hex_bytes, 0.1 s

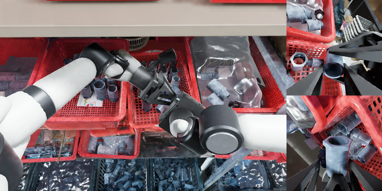R 100 465 313, 8 49 87, -56 74 -36, 49. L 88 465 320, 82 47 -32, -7 -49 -87, 33. Camera 600, 0 81 58, 100 -1 0

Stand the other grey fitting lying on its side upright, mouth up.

8038057CD7F680A803720800800800800800800FFF
